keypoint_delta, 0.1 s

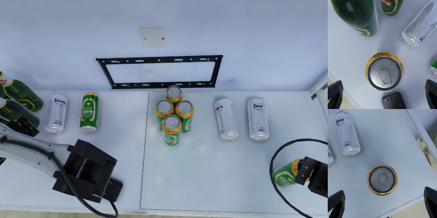R 375 554 105, 24 81 54, 92 -1 -39, 98. L -470 583 201, -30 91 26, 66 0 75, 98. Camera 787, -4 88 47, 100 5 0

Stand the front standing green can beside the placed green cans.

R502515501486504492497505497 L500500500503500504497500497
